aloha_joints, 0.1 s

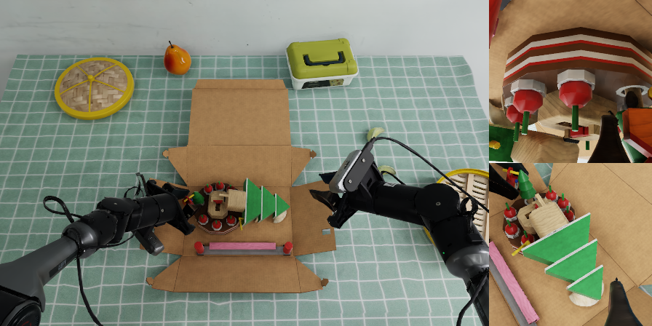R joints 1 73 -48 57 48 -84, 301 -154 196, 46 64 -62, 81 -59 -1, 35. L joints -18 90 -39 -82 20 -75, 323 116 67, 46 -51 -73, 74 67 0, 40. Camera 0 -3 851, 47 0 -88, 0 -100 0
[-0.307, 1.577, -0.686, -1.432, 0.352, -1.311, 0.40, 0.019, 1.272, -0.831, 0.990, 0.840, -1.472, 0.35]

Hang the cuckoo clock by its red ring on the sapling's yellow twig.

[-0.281, 1.529, -0.671, -1.339, 0.381, -1.396, 0.39, 0.019, 1.272, -0.831, 0.990, 0.840, -1.472, 0.35]
